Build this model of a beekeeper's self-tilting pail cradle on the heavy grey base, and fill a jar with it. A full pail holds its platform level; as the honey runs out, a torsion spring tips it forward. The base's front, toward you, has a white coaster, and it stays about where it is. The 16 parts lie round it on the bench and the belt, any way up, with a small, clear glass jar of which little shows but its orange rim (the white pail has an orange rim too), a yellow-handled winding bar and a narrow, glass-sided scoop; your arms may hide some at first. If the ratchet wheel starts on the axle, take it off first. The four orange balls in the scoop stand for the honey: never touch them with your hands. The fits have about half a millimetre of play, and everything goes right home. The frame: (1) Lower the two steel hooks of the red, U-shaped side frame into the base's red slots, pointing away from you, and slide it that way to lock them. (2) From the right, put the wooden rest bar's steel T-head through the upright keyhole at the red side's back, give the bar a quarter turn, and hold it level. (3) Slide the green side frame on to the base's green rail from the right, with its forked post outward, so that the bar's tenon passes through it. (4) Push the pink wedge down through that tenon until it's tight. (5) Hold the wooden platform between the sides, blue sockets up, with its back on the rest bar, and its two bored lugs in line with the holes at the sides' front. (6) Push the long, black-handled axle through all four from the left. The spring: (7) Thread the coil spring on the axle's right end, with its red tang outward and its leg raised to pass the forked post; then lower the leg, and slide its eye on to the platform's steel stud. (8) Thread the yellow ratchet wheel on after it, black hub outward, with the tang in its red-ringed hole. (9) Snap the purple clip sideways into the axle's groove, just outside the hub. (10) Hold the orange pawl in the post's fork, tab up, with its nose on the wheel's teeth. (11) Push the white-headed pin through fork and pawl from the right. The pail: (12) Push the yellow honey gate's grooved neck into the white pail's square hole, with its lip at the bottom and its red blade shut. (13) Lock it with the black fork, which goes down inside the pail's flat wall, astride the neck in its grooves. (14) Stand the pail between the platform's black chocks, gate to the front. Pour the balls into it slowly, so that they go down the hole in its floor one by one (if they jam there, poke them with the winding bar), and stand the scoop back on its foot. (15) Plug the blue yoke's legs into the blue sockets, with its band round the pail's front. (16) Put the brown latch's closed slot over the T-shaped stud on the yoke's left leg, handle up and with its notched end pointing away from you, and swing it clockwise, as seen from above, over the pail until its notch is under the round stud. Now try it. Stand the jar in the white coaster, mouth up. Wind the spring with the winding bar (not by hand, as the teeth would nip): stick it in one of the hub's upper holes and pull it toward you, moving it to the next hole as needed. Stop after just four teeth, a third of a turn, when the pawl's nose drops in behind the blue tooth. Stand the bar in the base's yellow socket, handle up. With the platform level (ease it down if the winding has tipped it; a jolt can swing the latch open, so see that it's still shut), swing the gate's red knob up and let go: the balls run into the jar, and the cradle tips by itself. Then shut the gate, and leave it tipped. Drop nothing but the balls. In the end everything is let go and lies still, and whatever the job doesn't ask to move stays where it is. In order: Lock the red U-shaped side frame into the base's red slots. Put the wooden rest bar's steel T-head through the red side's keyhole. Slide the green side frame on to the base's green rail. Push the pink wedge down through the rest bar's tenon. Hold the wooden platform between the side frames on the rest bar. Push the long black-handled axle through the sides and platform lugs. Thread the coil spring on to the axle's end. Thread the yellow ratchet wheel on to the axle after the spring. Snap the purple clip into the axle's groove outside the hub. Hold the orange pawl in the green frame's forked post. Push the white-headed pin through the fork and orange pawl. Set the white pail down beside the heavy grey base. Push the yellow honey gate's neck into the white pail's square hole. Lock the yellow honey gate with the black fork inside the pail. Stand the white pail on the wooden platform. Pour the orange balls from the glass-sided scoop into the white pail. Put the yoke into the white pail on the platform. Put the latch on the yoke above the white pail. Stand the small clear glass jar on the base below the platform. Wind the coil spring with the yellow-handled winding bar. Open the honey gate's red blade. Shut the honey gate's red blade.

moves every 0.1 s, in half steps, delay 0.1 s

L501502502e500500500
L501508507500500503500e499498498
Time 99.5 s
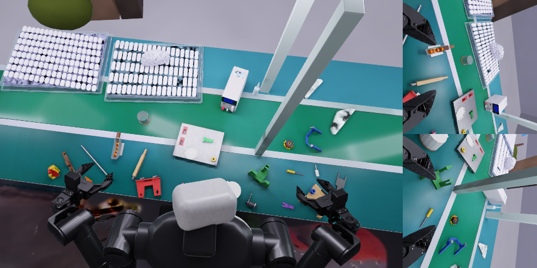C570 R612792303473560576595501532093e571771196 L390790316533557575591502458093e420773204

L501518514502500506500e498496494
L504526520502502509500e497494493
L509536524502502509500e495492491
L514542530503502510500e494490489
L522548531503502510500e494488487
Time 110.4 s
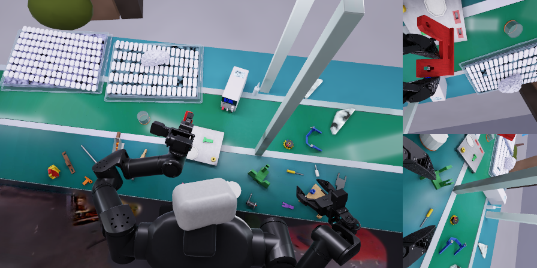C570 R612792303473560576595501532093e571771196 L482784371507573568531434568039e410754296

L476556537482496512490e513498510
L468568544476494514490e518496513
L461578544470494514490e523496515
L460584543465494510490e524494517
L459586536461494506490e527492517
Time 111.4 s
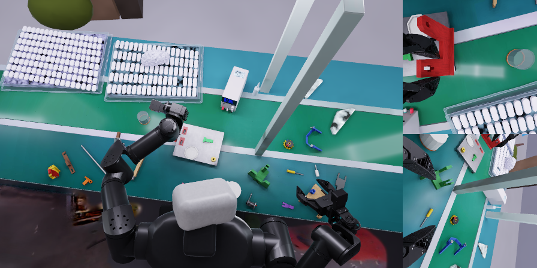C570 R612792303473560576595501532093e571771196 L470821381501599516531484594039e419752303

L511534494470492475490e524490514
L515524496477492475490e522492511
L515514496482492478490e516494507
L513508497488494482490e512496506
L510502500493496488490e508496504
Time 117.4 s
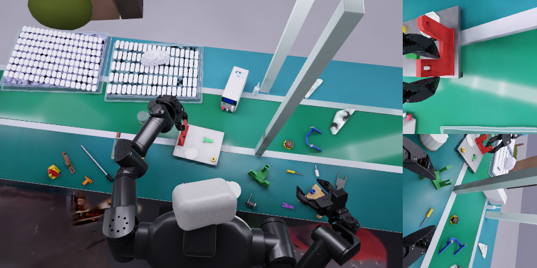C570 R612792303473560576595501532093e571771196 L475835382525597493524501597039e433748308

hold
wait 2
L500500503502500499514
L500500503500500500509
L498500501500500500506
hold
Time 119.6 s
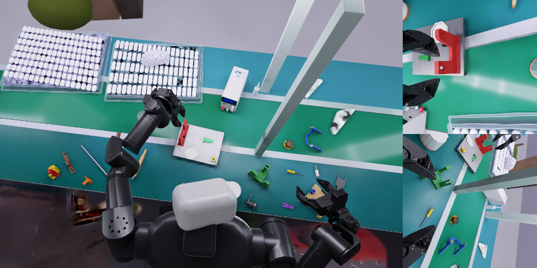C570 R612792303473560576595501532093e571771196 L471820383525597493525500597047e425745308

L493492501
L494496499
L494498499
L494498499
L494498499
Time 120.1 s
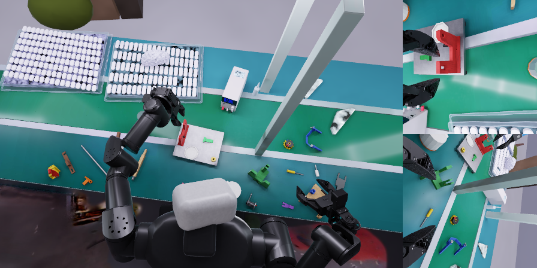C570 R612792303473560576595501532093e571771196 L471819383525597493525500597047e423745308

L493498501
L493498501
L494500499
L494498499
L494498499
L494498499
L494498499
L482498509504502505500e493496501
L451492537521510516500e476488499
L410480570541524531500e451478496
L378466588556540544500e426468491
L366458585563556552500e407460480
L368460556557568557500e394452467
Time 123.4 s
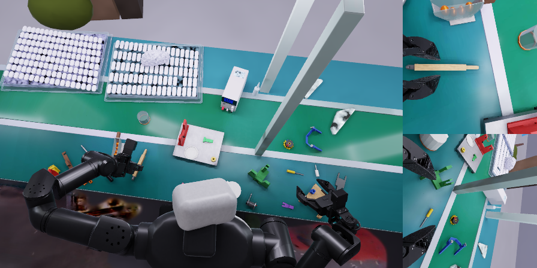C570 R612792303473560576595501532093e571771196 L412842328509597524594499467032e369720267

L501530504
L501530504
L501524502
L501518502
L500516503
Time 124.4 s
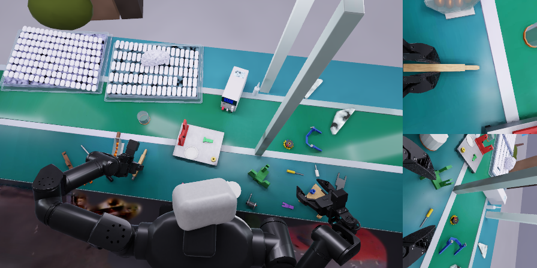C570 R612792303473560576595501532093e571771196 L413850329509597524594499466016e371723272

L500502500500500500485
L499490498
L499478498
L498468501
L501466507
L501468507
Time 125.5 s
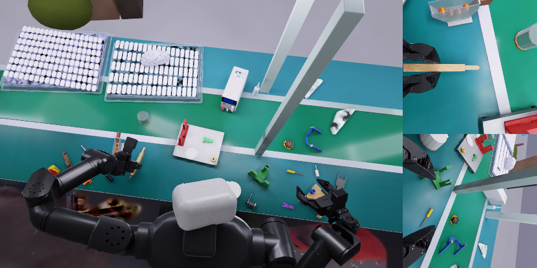C570 R612792303473560576595501532093e571771196 L413840329509597524594499466016e369720268

hold
L526482523506506498490e503500510
L593438571519520492490e511498530
L681378621534538485490e522498556
L740326635546550478490e532498572
L658382581531534485490e521498545
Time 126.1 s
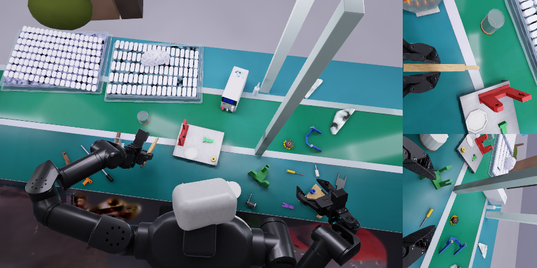C570 R612792303473560576595501532093e571771196 L442819348525589539584500446016e373719275

L648380553530532486490e523496541
L658366542533534486490e526498545
L650368536529530485490e526498541
L561442512512514493490e511498517
L511490501
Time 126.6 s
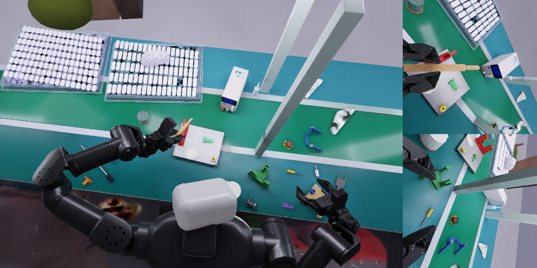C570 R612792303473560576595501532093e571771196 L472794357543576549571505429016e378719285

hold
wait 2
L503500503e503500503
L510506512500502500490e509502511
L523512525502508499490e517506525
L535520536500512497490e528508534
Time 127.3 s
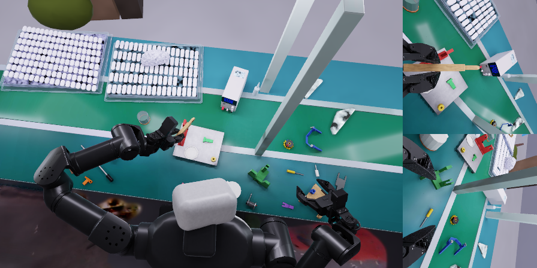C570 R612792303473560576595501532093e571771196 L474795358544576548569505428016e379719287

L542530543500516497490e535510544
L549536548500520497490e545512549
L555542548500524500490e554512554
L557548549500528503490e564514557
L560552542499532506490e572514557
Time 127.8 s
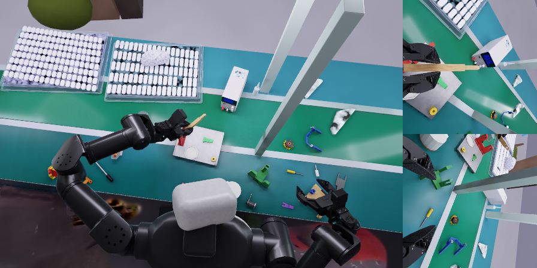C570 R612792303473560576595501532093e571771196 L486802369554574539554505416016e390721297

L556556537499534508490e577514554
L553560527497538513490e583514551
L545560520498538517490e589514546
L537560514498538520490e590512541
L528556509496540524490e592510534
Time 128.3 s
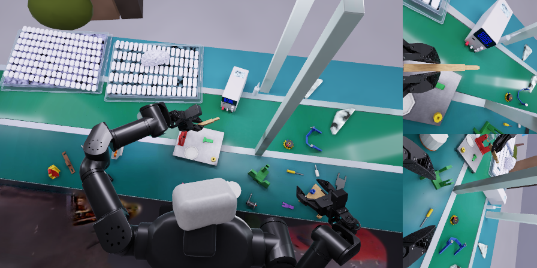C570 R612792303473560576595501532093e571771196 L499816376556580519523507403016e409725310

L517550505496538527490e589510528
L509540505496534527490e586508520
L501534502496530527490e578506514
L496526501497526525490e570506510
L493518501497522525490e561504505
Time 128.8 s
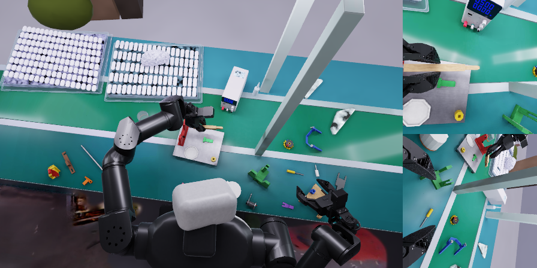C570 R612792303473560576595501532093e571771196 L501827376537593498486503401016e431727316

L491510502496518521490e551502503
L496504501499512514490e537502501
L494504502500506510490e520500499
Le510500500
hold
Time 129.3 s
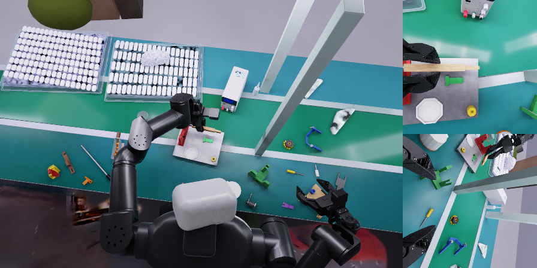C570 R612792303473560576595501532093e571771196 L499828376526596493476500403016e439727316

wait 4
L496498501
L493496501
L491496502
L491500502
L491500502
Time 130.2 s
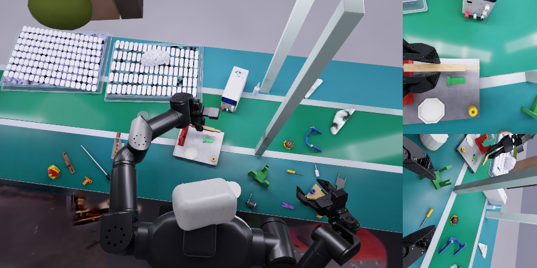C570 R612792303473560576595501532093e571771196 L498828376525597494477500403016e439727316

L493500501
L496500501
hold
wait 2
L497500500
L493500501
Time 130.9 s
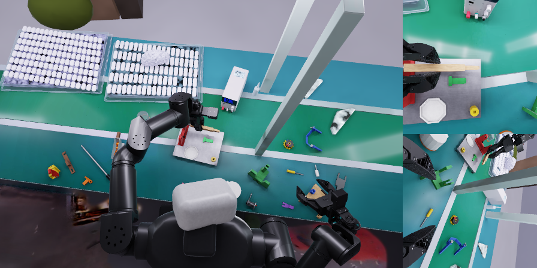C570 R612792303473560576595501532093e571771196 L497828377525597494477500403016e438727316

L493500501
L493500501
L494500499
L493500501
L494500502
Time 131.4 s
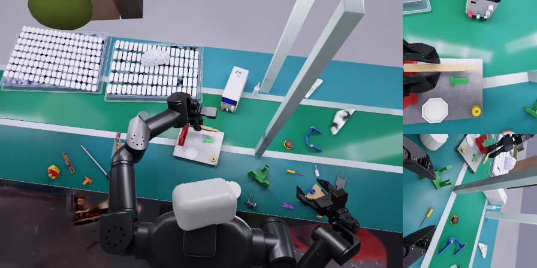C570 R612792303473560576595501532093e571771196 L496828377525597494477500403016e437727316

L494500502
L494500502
L491500502
L491500502
L491500502
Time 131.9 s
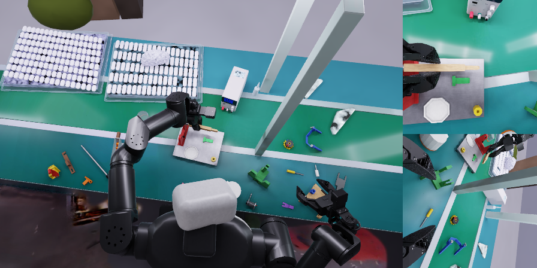C570 R612792303473560576595501532093e571771196 L494828377525597494477500403016e437727316

L497500500e495510497
Le497510497
L504498499
hold
L497500500
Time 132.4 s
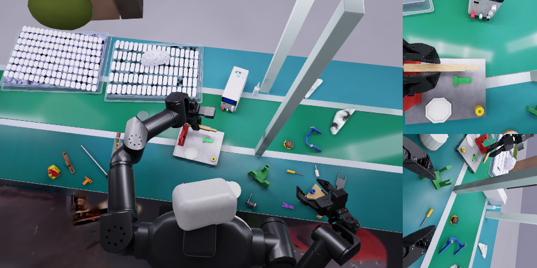C570 R612792303473560576595501532093e571771196 L493828377525597494476500403016e436728316

L496500501
L493500501
L493500501
L494500502
L496500501
L494500502
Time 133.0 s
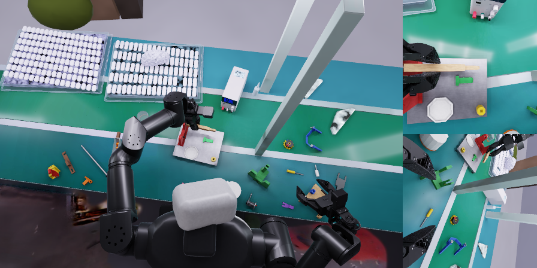C570 R612792303473560576595501532093e571771196 L492828378525597494477500403016e434728316

L491500502
L490500503
L491500502
L496500501
hold
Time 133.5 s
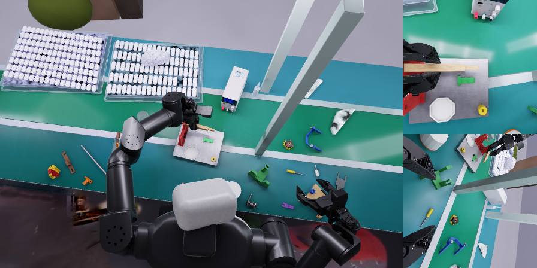C570 R612792303473560576595501532093e571771196 L491828378525597494477500403016e432727316

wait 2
L498500501514502499490
L500500503529500495490
L499500498535500492490
L499498498535502492490
L499498498534502491490
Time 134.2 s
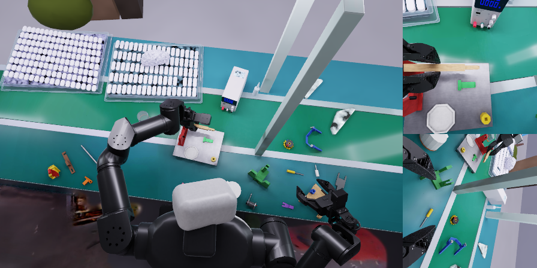C570 R612792303473560576595501532093e571771196 L491828379529595513477520405016e422726314

L499498498534500491490
L499500498534500491490
L500500497535500492490
L500500497535500492490
L500500497534500491490
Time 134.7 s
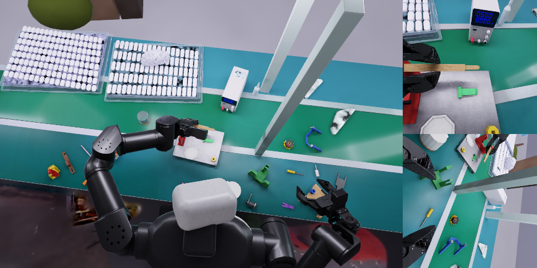C570 R612792303473560576595501532093e571771196 L491828379536584542479551416016e410729309

L500500497534500491490
L500500497534500491490
L500500497534500491490
L499502498534500491490
L500502497535500492490
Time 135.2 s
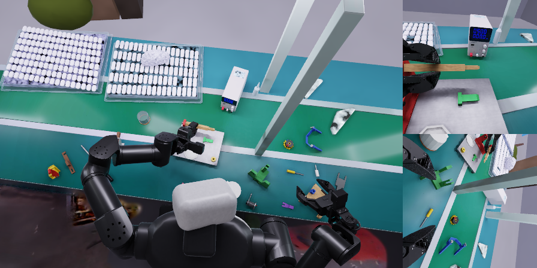C570 R612792303473560576595501532093e571771196 L491827380542563565485576436016e404736304

L499502498533500494490
L500502497532500492490
L500502500534500491490
L500502500534500491490
L500502500535500492490
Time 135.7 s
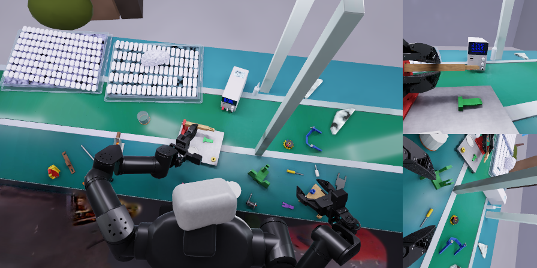C570 R612792303473560576595501532093e571771196 L491827380547534582492594466016e406747299

L502502499535500492490
L502502499535500492490
L500502500534498491490
L501502502534498491490
L501504502521500494490
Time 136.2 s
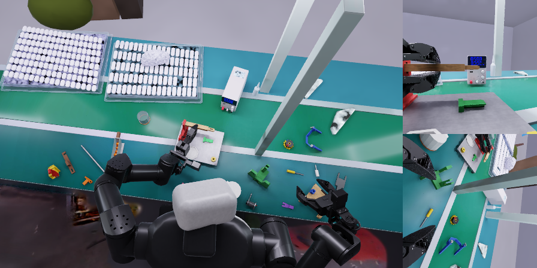C570 R612792303473560576595501532093e571771196 L491826379548506588499600494016e411757295

L500504503
hold
hold
hold
R497506505500496500500e509496498
R485522520499484498500e535484492
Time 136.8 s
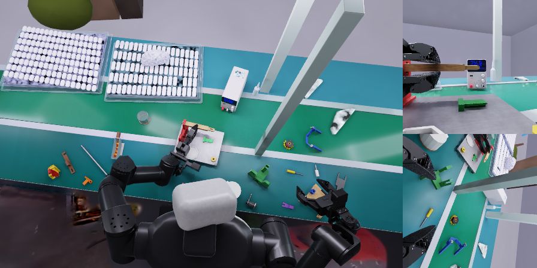C570 R612792303473560576594501533093e575769196 L491826380548500588501600500016e415761293

R466546535499468498500e567466487
R449568536498458501500e591450488
R439590523494458505500e602436492
R440604502492464509500e605428503
R448606483489470512500e598426510
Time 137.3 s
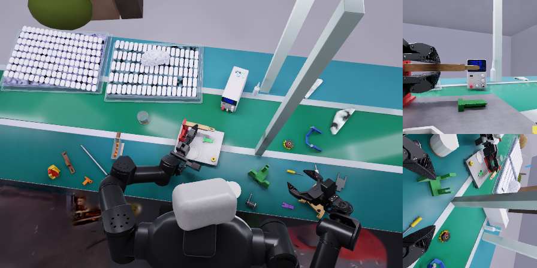C570 R602805312452558565581501559093e590760195 L491826380548500588501600500016e415761293

R465602464486480511500e585432519
R483580463488488507500e565444520
R494556467490494503500e537466514
R499526483493498501500e515486506
R498508494
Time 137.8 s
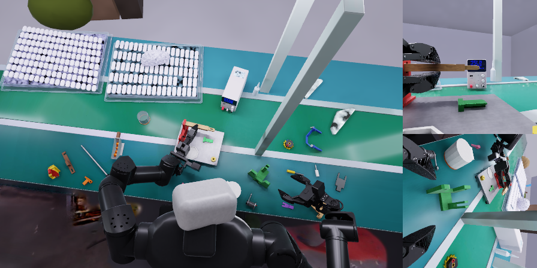C570 R595823306440559554572511568093e607747198 L491826380548500588501600500016e415761293

hold
hold
hold
R497504505503498500500e503504507
R491514518508494504500e509514524
R488528530514490504500e514524543
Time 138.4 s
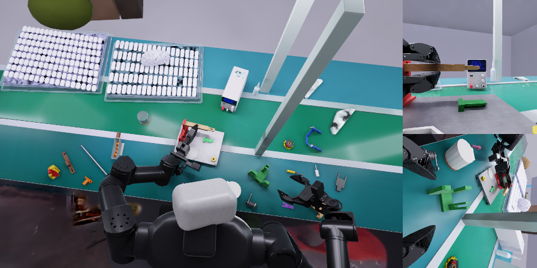C570 R595824307439558554571510569093e608747200 L491826380548500588501600500016e415761293

R488538536515488503500e517526556
R491538533516488500500e518524560
R497532525513490500500e514518553
R501522514507494499500e510510535
R502512506e504504515
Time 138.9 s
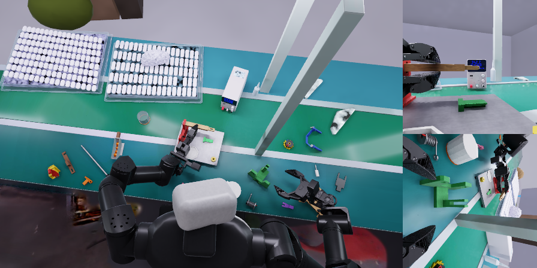C570 R592831314433550555564501577093e611752211 L491826380548500588501600500016e415761293

hold
hold
hold
hold
R500500500500500500460
R500500500500500500460
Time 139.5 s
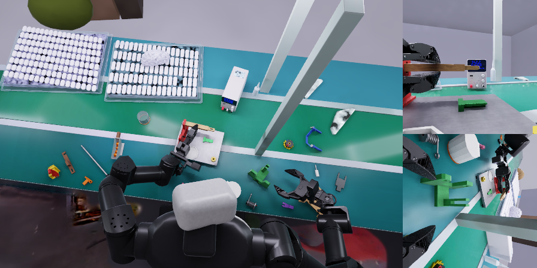C570 R592832314433550555564501577088e611752213 L491826380548500588501600500016e415761293

R500500500500500500460
R500500500500500500466
R500500500500500500481
R500500500500500500489
hold
